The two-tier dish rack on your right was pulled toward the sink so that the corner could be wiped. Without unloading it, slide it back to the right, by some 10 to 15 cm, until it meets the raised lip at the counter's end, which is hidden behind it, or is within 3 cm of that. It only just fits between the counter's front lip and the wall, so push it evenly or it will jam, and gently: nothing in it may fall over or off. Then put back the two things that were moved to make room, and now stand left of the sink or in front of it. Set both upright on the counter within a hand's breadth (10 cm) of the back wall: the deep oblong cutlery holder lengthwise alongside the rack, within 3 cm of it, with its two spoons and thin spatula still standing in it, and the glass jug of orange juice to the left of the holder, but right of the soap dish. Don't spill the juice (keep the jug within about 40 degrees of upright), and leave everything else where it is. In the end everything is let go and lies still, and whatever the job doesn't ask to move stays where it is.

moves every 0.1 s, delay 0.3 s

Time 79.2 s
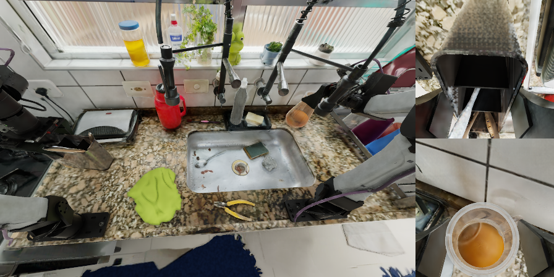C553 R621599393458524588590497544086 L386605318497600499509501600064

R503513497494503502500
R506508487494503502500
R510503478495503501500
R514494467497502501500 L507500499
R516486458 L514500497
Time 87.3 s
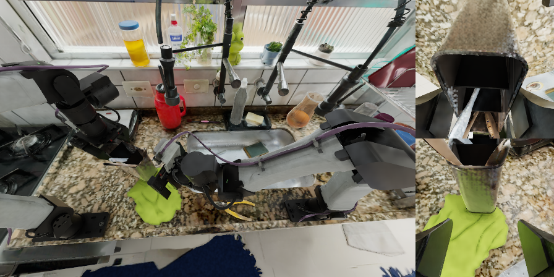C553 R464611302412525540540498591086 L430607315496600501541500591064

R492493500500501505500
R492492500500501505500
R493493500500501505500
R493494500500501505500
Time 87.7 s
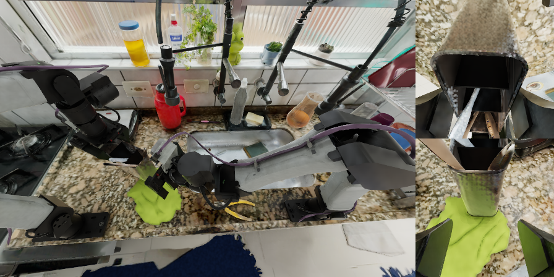C553 R462611302412525540540498591086 L430607315496600501541500591064

R494495500500501504500
R496496500500501503500
R498496500
R499497500
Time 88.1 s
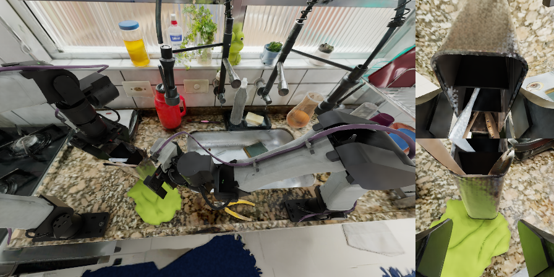C553 R461610302411523540540499591086 L430607315496600501541500591064

hold
hold
hold
hold
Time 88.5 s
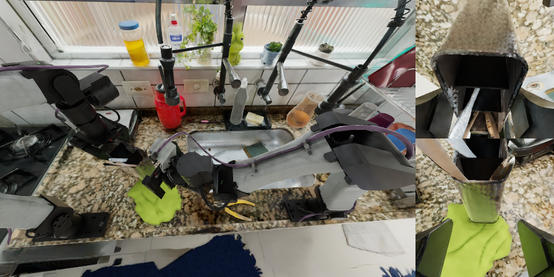C553 R460609302411521540541499591086 L430607315496600501541500591064

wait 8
R491504503
R482506505
R472509509
R471511512
R477512512501499497500
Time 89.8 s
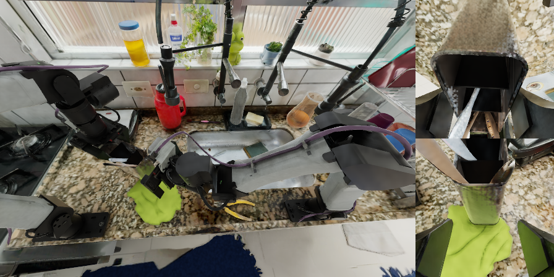C553 R458609302411520540541500591086 L430607315496600501541500591064

R483513512501499496500
R487514514500499495500
R488514513500499495500
R490514511500498495500
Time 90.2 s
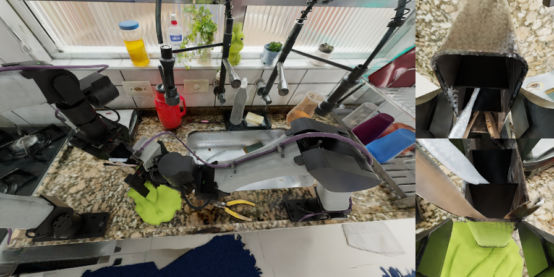C553 R448609304410517541542501591086 L430607315496600501541501591064

R493514508500498495500
R494514507500497494500
R495514507500497494500
R495513507500497495500
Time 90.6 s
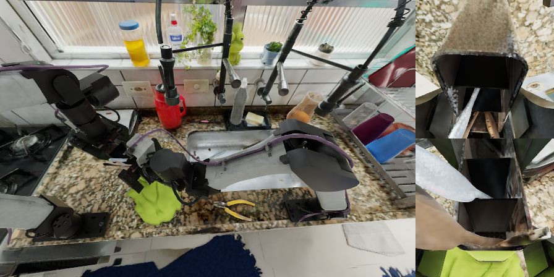C553 R443610307411517542543501590086 L430607315496600501541501591064

R495514508500498495500
R497514507500498495500
R499513505501498495500
R502512505501498495500
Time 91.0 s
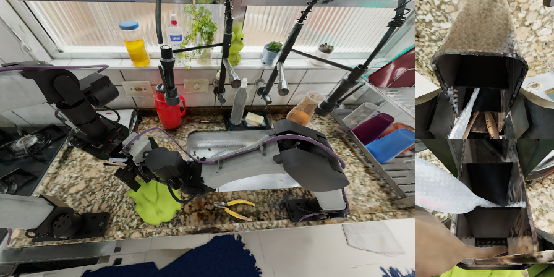C553 R441610307411517542543501590086 L430607315496600501541501591064

R502511504501498495460
R502511504501498495460
R501511503500497495460
R501510501500497496460 L503500503
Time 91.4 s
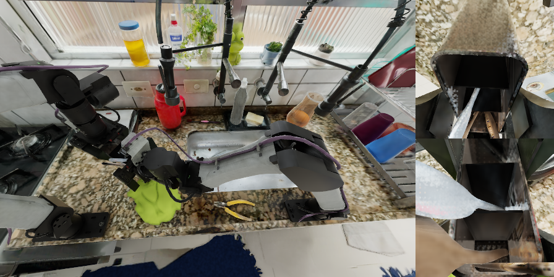C553 R439611308411517542543501590079 L430607315496600501541501591064

R501509501500498496460 L503500503
R502509500500498496460 L503500503
R502509500500499497490 L503500503
R502508500500499497490 L503500502
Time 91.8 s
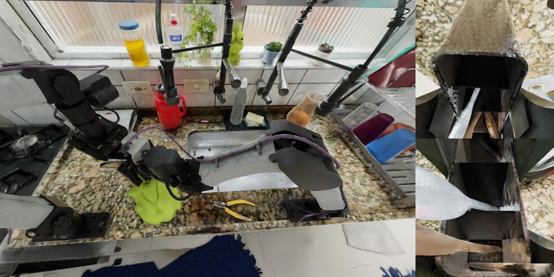C553 R439611309411518542542500591064 L430607314495600500541502591064

R502508499 L503500502
R502508498 L503500501
R502508498 L503500501
R502508498 L502500500
